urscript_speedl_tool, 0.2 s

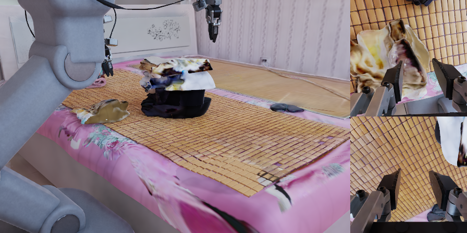R 141 131 1321, 2 99 13, -19 -13 97, 39. L -287 300 1491, 26 96 -9, 56 -23 -80, 37. Camera 497, 0 32 95, 100 0 0

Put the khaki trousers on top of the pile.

speedl(in_tool([-0.039, -0.057, -0.010, 0.04, -0.03, 0.08]), a=5) # right
rq_move(155) # right
speedl(in_tool([-0.188, 0.028, 0.087, 0.02, -0.05, -0.25]), a=5) # left
rq_move(159) # left
